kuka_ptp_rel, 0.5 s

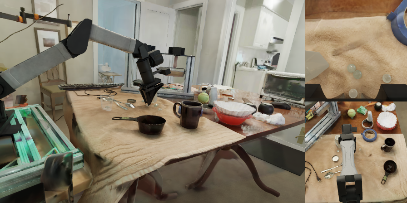R joints 6 147 136 -54 4 8, 551 56 26, 41 -1 -91, -4 -100 0, 33. Camera 204 -655 232, 45 86 -25, 89 -45 8

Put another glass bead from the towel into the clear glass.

PTP_REL {A1 -0.01, A2 1.01, A3 1.06, A4 -0.84, A5 0.01, A6 -0.04}
GRIP(32.3)
